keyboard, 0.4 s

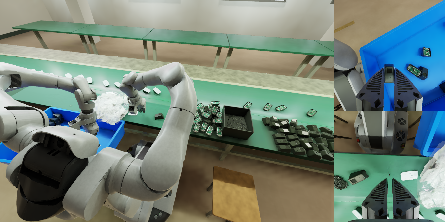R -183 705 691, 6 94 33, -98 0 18, 16. L -463 734 417, -14 93 -33, -78 10 61, 36. Camera 751, 0 71 70, 100 -1 0

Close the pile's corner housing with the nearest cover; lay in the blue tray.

R> r1 w1 x1 L> a32 f20 s27 e7 j4 x5
